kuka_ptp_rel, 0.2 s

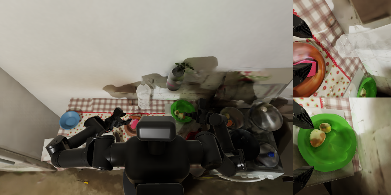R joints 9 -37 -7 -113 -84 64 -40, 387 -308 124, 45 12 -88, -12 -97 -20, 82. L joints -7 67 -45 -115 46 20 -1, 382 187 119, 51 -51 -69, -71 -70 0, 55. Camera -155 39 1399, 49 -1 -87, -2 -100 -1

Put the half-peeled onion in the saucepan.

R: PTP_REL {A1 -0.88, A2 0.39, A3 2.26, A4 1.16, A5 2.21, A6 -0.60, A7 2.41}
R: GRIP(82.3)
L: GRIP(55.0)
